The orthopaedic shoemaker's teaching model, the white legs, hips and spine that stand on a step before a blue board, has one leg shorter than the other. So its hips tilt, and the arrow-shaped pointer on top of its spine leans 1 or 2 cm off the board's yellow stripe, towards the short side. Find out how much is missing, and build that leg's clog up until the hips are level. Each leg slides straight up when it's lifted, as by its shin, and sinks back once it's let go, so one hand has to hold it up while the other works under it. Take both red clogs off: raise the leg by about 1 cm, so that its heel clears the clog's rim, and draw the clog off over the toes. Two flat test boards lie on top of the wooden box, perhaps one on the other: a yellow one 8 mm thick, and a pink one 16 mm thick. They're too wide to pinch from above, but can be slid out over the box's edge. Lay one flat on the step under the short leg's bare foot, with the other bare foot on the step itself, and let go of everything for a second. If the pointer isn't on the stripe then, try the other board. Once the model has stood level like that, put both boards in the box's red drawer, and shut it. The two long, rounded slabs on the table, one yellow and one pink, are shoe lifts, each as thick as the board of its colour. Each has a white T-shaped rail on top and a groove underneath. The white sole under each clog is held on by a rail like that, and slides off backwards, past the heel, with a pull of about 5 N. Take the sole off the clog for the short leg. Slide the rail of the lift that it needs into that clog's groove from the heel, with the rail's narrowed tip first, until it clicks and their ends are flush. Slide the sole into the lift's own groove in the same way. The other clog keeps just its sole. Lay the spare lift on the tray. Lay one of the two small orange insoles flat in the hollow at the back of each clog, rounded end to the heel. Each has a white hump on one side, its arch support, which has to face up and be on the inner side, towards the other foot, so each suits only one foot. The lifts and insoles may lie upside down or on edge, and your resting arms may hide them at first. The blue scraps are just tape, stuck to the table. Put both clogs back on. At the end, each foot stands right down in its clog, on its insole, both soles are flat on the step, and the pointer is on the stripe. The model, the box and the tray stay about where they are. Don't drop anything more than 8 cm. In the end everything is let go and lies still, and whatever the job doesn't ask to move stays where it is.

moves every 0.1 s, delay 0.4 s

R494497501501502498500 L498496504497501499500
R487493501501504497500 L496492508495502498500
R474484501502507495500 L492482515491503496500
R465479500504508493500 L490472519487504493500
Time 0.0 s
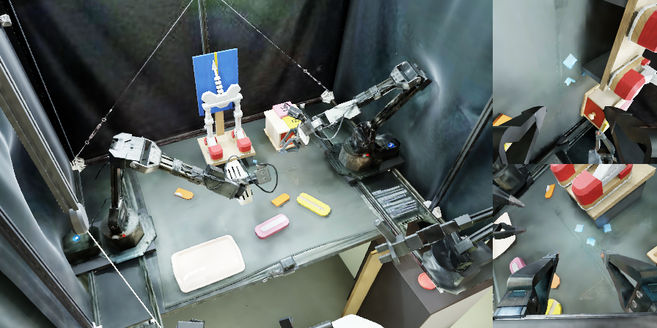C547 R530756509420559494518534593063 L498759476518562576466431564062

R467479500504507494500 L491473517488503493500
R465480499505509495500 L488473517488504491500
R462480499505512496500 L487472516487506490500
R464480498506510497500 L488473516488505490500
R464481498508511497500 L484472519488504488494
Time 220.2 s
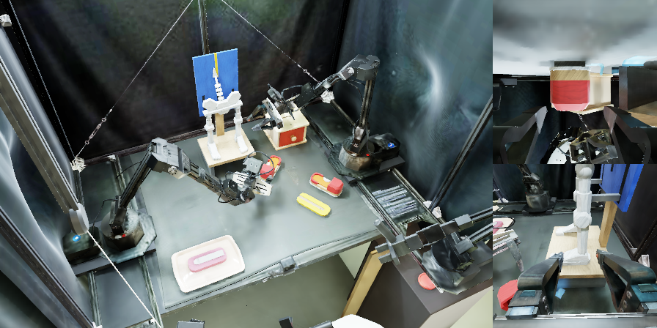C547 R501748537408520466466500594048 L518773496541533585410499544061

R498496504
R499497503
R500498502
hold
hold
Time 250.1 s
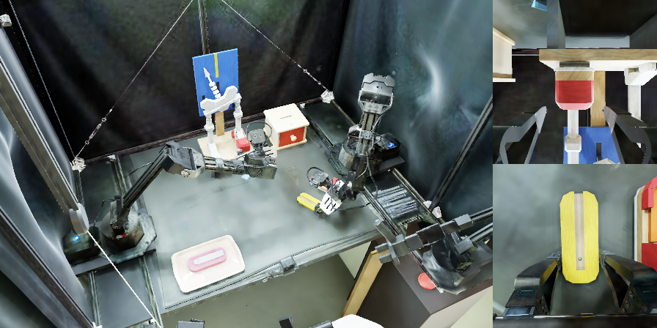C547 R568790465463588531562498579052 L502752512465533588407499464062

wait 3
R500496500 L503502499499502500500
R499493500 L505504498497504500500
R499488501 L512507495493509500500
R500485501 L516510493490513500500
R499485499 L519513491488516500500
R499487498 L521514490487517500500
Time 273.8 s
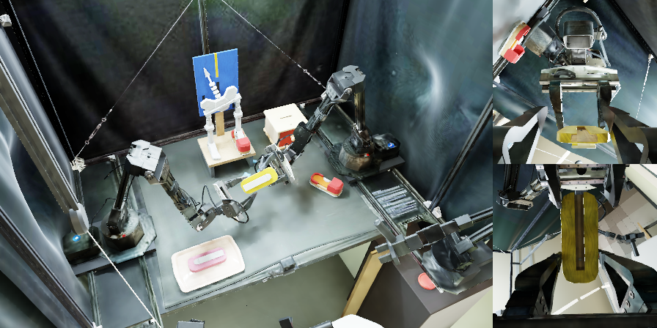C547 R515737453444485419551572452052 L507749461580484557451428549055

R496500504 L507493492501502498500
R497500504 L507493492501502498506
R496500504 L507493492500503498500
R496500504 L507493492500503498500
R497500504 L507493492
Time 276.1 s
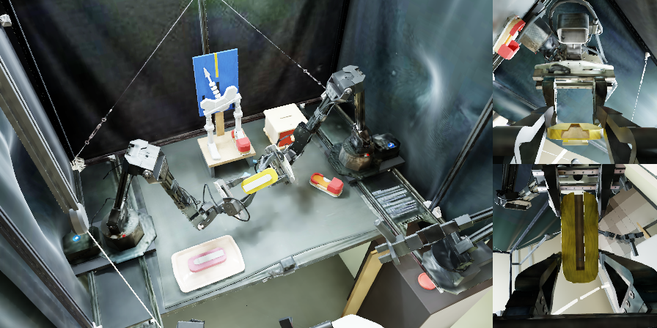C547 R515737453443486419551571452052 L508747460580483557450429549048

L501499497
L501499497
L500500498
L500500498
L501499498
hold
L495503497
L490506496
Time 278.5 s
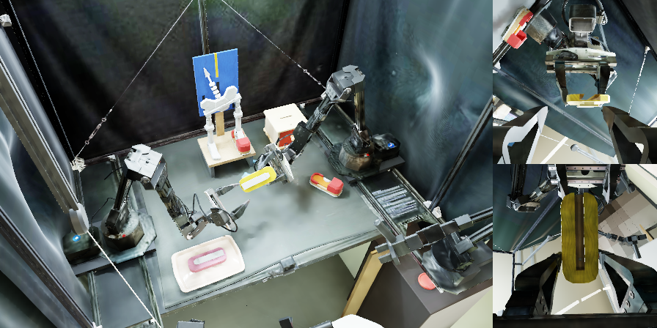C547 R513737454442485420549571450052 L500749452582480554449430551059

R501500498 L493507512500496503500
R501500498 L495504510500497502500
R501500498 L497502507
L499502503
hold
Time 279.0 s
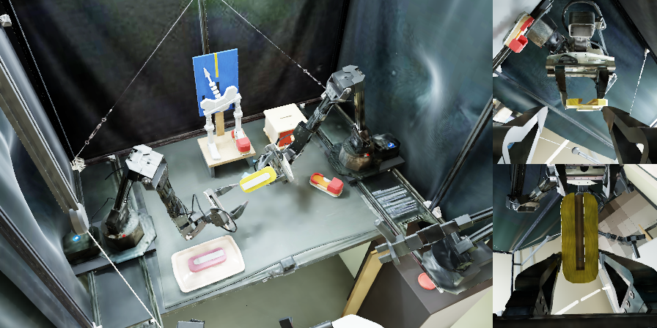C547 R514737454442485420550572451052 L499750453581481555450430550059

hold
hold
hold
L502498500
L504498501
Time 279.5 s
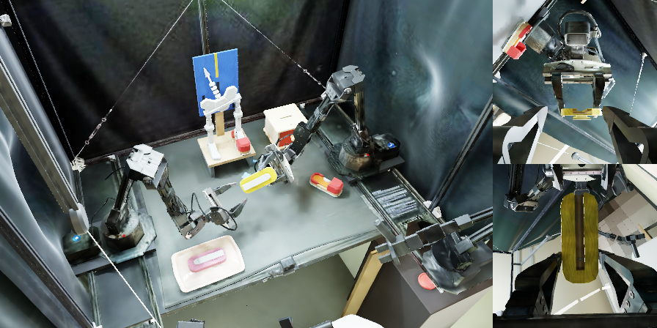C547 R514737454442485420550572451052 L498751455580482557449429549059

L508494502
L513488503500501498500
L517483504
L519480503500501497500
L519479502500502497500
R498501502 L520479501500502497500
R498501503 L516480500500502496500
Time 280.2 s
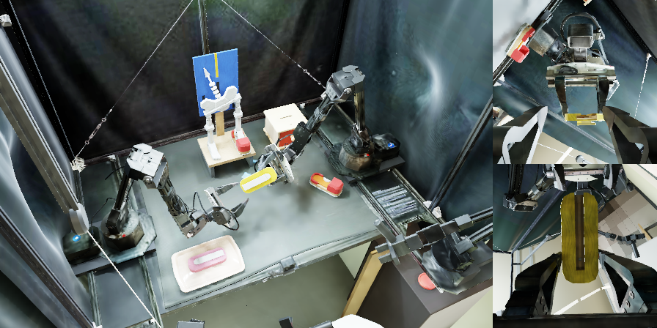C547 R514737454442485420550572451052 L500752456581485557452427549059

R498500502 L513483497500502496500
R498500502 L510485496500502496500
R498501502 L508487495500502496500
R499500502 L507487495500501496500
R499500502 L506488495500501496500
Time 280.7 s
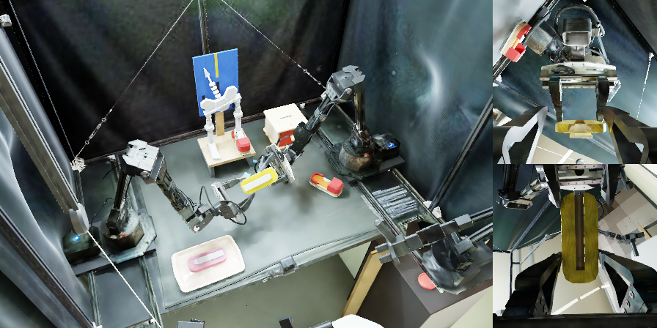C547 R515737453443485419550572452052 L505748459581485557452427549059

R499499502 L506488495500502497480
L505489495500502497480
R499499502 L505491494500502498489
R498500502 L505493494500502498492
R497500503 L505493494500502498492
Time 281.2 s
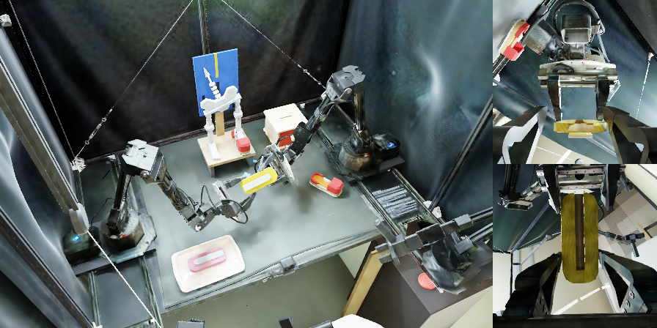C547 R514737453443485419550572452052 L506747459581485557451428549055

R498500502 L505493494500502498492
R498499503 L505493494
R498500503 L505493494501502498490
R498500502 L505493494501502498490
R498500502 L505493494500502498490
R498500502 L505494494
R498500503 L505494494
R498500502 L505494494
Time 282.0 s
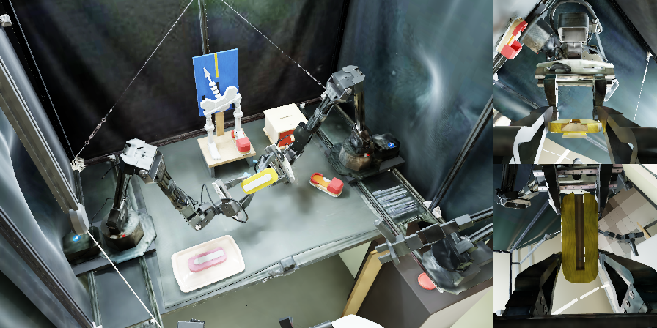C547 R515737453444485419551572452052 L506746459580484557451428549047

R498500502 L505494494
R498500502 L505494494501502498506
R498500503 L505493494501502498500
R498500503 L505494494
R498500502 L505494494
R498500502 L505494494
R498500502 L505494495501502498514
R498500502 L504493495501502498512
R498500502 L503494495500501498506
L501498497
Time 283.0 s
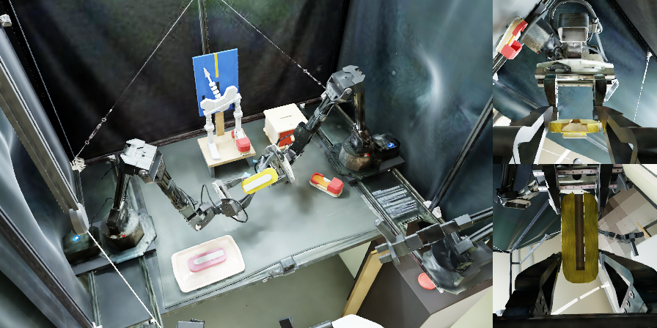C547 R515737453444485419551572452052 L506746459581484557451428549047

L500499498
hold
hold
hold
hold
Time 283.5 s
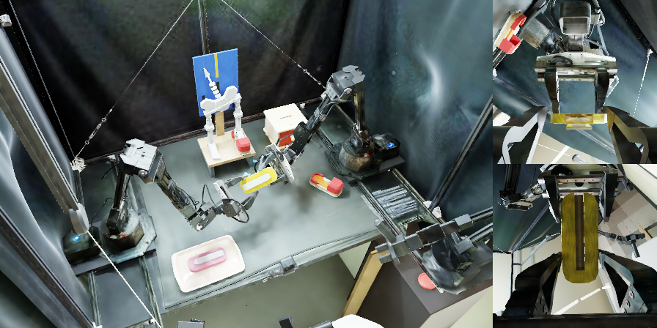C547 R514737453442485420550571451052 L507745458581483556450429549059

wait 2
L495504500
L490507499
L485511498
L483515499
R502500498 L484516500
R502500498 L485517502
R502499498 L487516503500498503500
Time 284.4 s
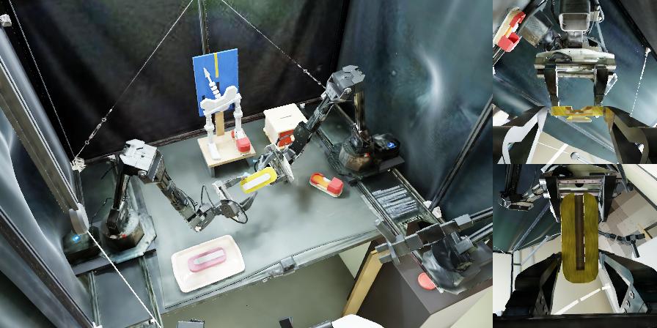C547 R514737454442486420550571451052 L506744457581481556449429549059

R502500498 L491514503500498503500
R502500498 L491514504500498503500
L490514504500499503500
R501500498 L489515504499499503500
R501500498 L488515505499498503500
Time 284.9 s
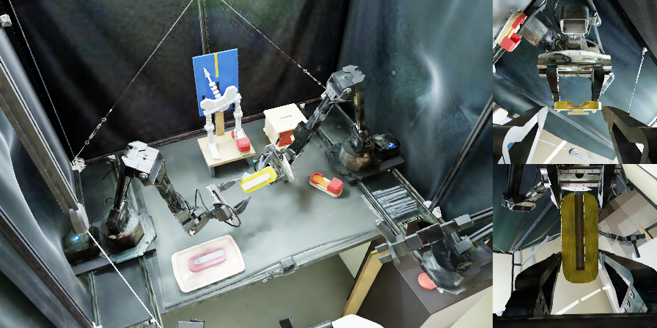C547 R514737454442485420550571451052 L501747455581480555449430549059

R501501498 L491512505500498502500
L493510506500498503500
L495509506500498503500
L495509506500498503500
L495508506
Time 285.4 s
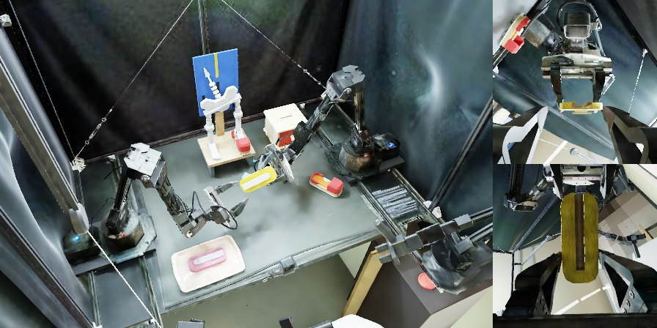C547 R514737454442485420550571451052 L499749454581480555449430550059

L495508506
L496507505
L497505505
L498503504
L499501503
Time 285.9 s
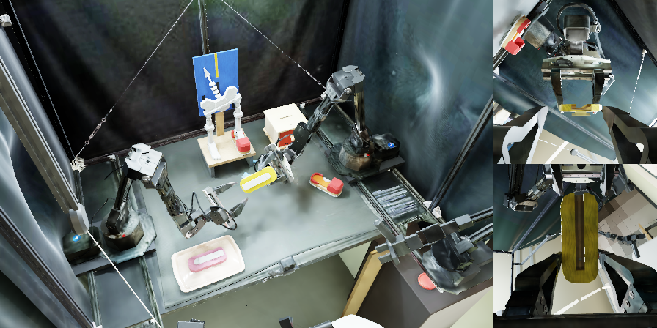C547 R514737454442485420550571451052 L498750455581481556449429549059

L500500503
L499500502
hold
hold
hold
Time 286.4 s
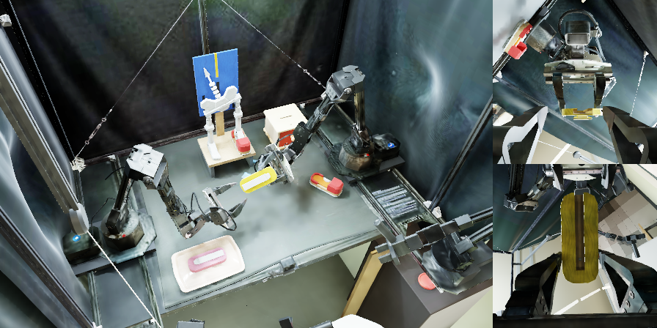C547 R514737454442485420550571451052 L498751455581482556450428549059

L500499500
L501498500
L502496500
L501494501500501499500
L503491501
L504488502
L506487501
L510486501
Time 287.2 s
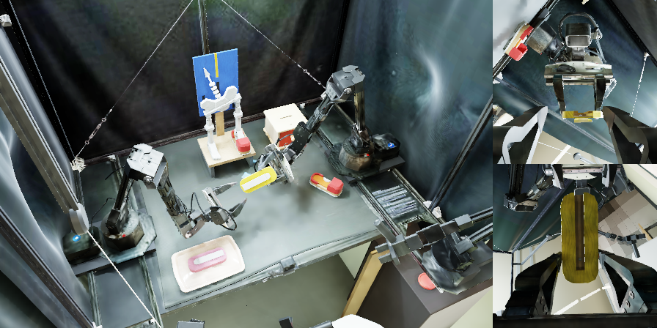C547 R514737454442485420550572451052 L498752456581483556451428549059

L514484501
L515483502
L516483502
L516482502
R499501502 L516482500
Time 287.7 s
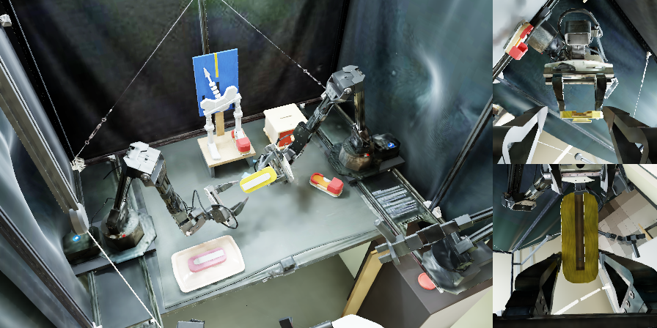C547 R514737454442485420550572451052 L499750456581484556452428550059

L517482499500501497500
R499499502 L513485499
R499500502 L511485499500501497500
L508487498
L506488498501501497500
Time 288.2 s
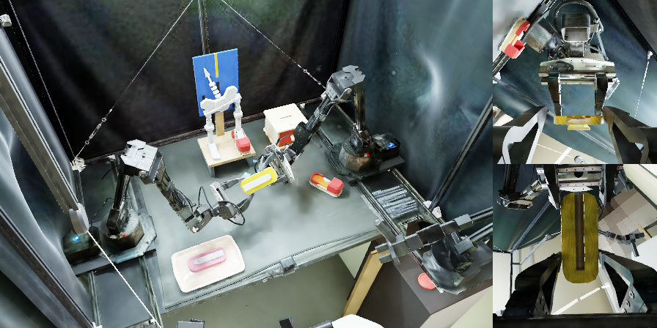C547 R514737453443485419550572452052 L505747458581484556452428549059

L505488497501501497500
L505489497501501497500
L505489496501501497500
L505489497
L504490497
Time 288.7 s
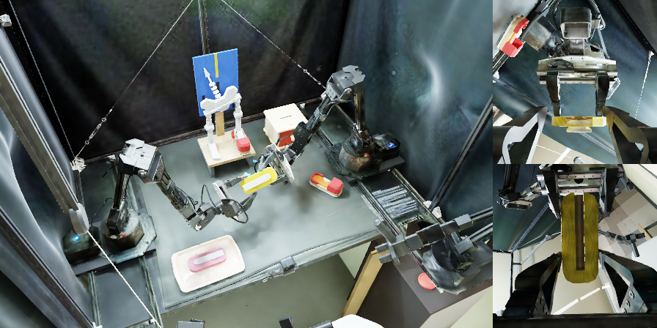C547 R514737453443485419550572451052 L507746458581484556452428550059

L502494498
L501496499
R501501499
R502499498
hold
R501500498
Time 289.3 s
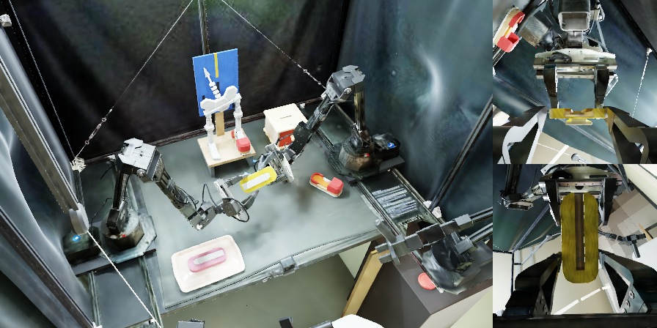C547 R514737454442485420550571451052 L508743458581482556450429549059

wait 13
L499501500500500501480
L499501500500500500480
L500501500500500501488
L500501501500500500488
L500501500500500500488
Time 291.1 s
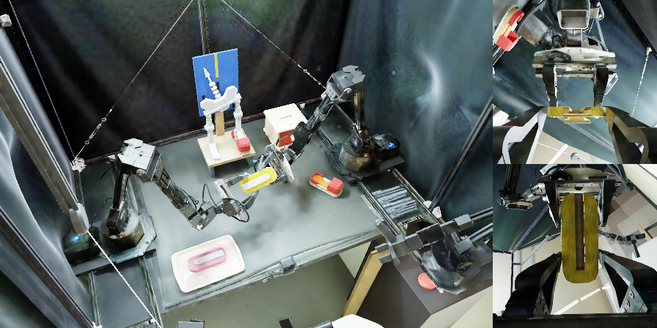C547 R514737453442485420550572451052 L508743457581482556450429549056

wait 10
R500499501499500500514
R500499500499500500508
R500500501499500500505
hold
hold
hold
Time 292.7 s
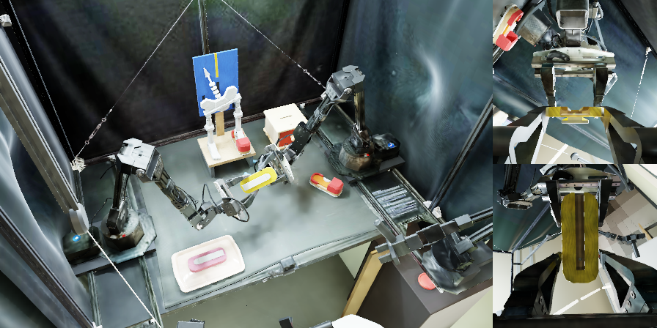C547 R514737453442485420550571451057 L508743457581482556450429549052

L498501499
L497502498
R503501504 L494503497499501501490
R506502509 L490505496
R513506521 L488513504494502503490
R519508530 L487516512489503503490
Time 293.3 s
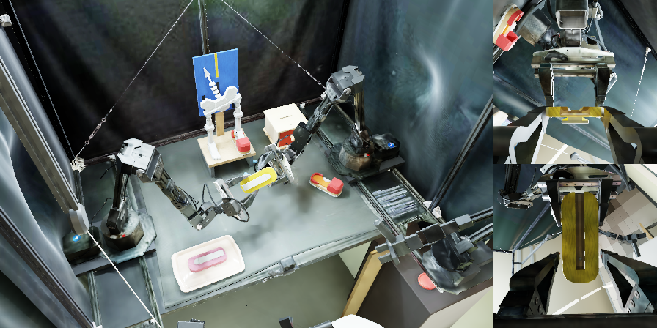C547 R514737453443484420550571451060 L508743457581481556450429549052

R518508527505501500500 L486522521484503505490
R516508520508501499500 L484525531481503506490
R511509504514501497500 L483527532480503506490
R504511493518501496500 L483527530480503507490
R502512485521501495500 L482527526480503507490
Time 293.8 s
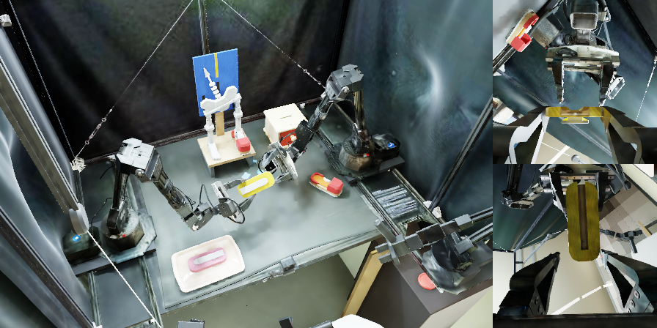C547 R519739460443485419551571451060 L505748457584489554454433558052

R503513481521500495500 L480527524480503508490
R503511481522500495500 L479526522480503508490
R502510483522501495500 L478526521480503508490
R502509484521501496500 L476525519480502508490
R505509484521501497500 L475524517481502509490
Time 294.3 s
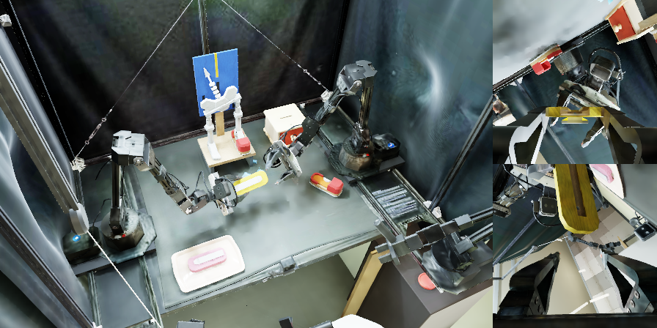C547 R521746460441508419555576467060 L500760469587514548463452580052

R506510485522502497500 L475523515481501509490
R507509486522503497500 L474522514481501510490
R509510487521503498500 L475521513483501509490
R511509488521504498500 L477520513485501508490
R513509488521504499500 L483522510491500506490
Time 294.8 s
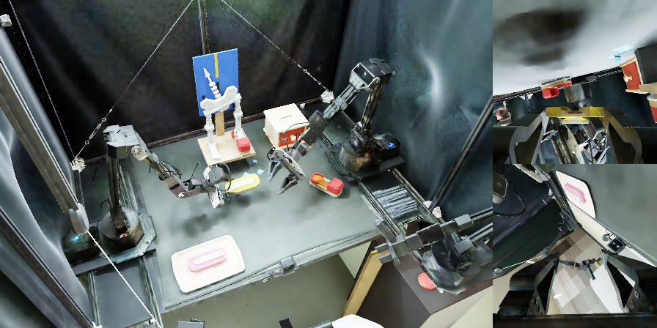C547 R523753454443539428563578492060 L492772476585538536470478593052

R515510489522505499500 L488527508495500505490
R517510490522505500500 L493524504497500503490
R519510491521505502500 L496518504
R521512493522504503500 L497509505
R522514494523504503500 L497505503
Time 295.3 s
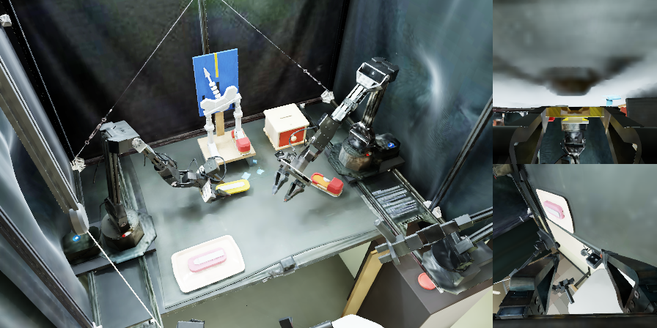C547 R528760449443564448568572514060 L484782481580555524472498596052

R524515496523505503500 L495505503
R526515497522505504500 L494505502
R530515498522504504500 L495505503
R531515501522504505500 L494506503
R534514502522504506500 L495505503
